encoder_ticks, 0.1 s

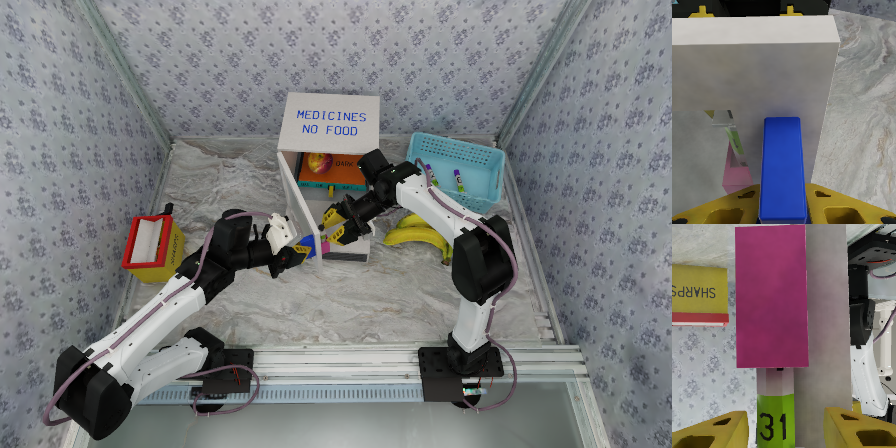R joints 30 106 88 -57 -61 106, 261 15 212, -33 82 -47, -93 -38 0, 31. L joints -33 55 38 -13 32 17, 217 69 227, 35 -83 -43, -92 -39 0, 12. Camera -161 -1 978, 50 0 -86, -1 -100 0
2387,3260,3048,1396,1352,3253,31,1670,2670,2485,1896,2414,2241,12

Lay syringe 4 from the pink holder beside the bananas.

2405,3266,3026,1457,1356,3281,30,1685,2659,2476,1895,2435,2253,0
